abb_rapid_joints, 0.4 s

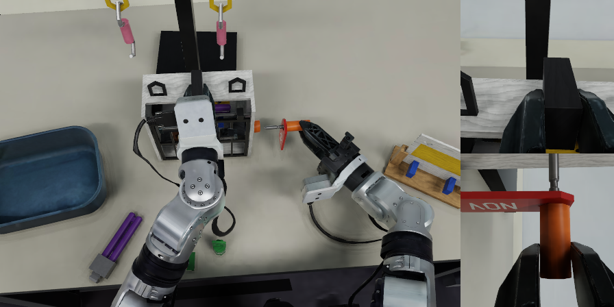R joints -32 -26 -14 44 -87 -55 -22, 383 -142 87, 79 61 -2, 2 0 100, 17. L joints -39 0 -22 -9 -17 39 40, 408 32 182, 100 -1 -8, -1 -100 1, 16. Camera 64 3 709, 41 -2 -91, -6 -100 0
T_ROB_R: MoveAbsJ [-32.2,-25.5,-14.3,44.2,-87.0,-55.4,-21.7], vmax, fine, tool0;
T_ROB_R: g_MoveTo 16.5;
T_ROB_L: MoveAbsJ [-38.6,-0.5,-21.6,-9.1,-17.3,38.6,40.0], vmax, fine, tool0;
T_ROB_L: g_MoveTo 16.0;

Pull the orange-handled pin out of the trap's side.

T_ROB_R: MoveAbsJ [-32.2,-26.8,-14.6,44.3,-86.9,-55.8,-22.5], vmax, fine, tool0;
T_ROB_R: g_MoveTo 0.0;
T_ROB_L: MoveAbsJ [-38.3,-0.2,-21.4,-9.2,-17.7,38.5,39.6], vmax, fine, tool0;
T_ROB_L: g_MoveTo 0.0;
